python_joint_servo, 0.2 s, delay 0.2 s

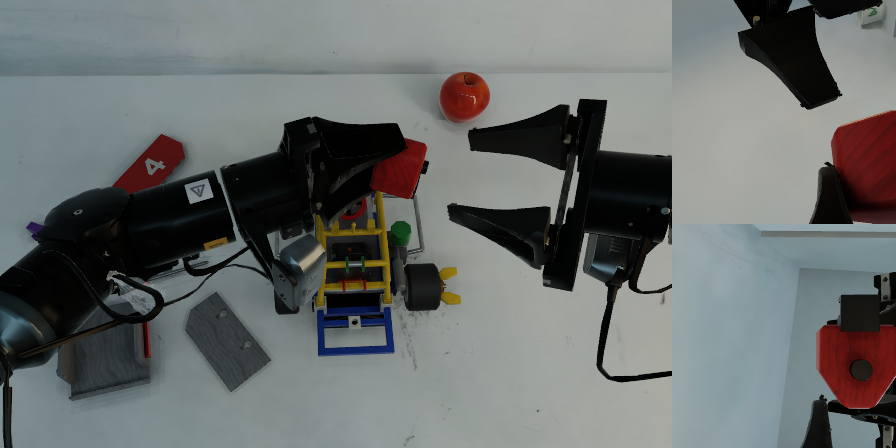R joints 3 84 -76 74 64 82, 346 -85 350, 37 89 -29, -93 34 -15, 60. L joints -19 96 -73 75 -52 32, 378 -18 335, 36 -93 -1, 15 7 -99, 45. Camera 97 23 684, 53 0 -85, -1 -100 0
right.servo_j([0.049, 1.470, -1.324, 1.293, 1.111, 1.433])
right.gripper.move(0.060)
left.servo_j([-0.328, 1.678, -1.272, 1.312, -0.914, 0.563])
left.gripper.move(0.045)

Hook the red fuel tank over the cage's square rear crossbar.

right.gripper.move(0.059)
left.servo_j([-0.357, 1.700, -1.278, 1.284, -0.941, 0.617])
left.gripper.move(0.000)
